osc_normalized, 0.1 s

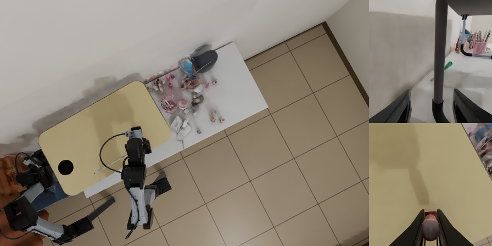R 279 -363 343, 58 -17 -80, -28 -96 0, 14. L 459 118 123, 47 -88 4, -88 -47 1, 49. Camera 161 -524 1466, 8 -5 -100, -44 -90 1

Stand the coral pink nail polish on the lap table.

[-0.004, 0.003, -0.039, 0.006, 0.003, -0.001, 1.00, 0.000, 0.000, 0.000, 0.000, 0.000, 0.000, -0.01]
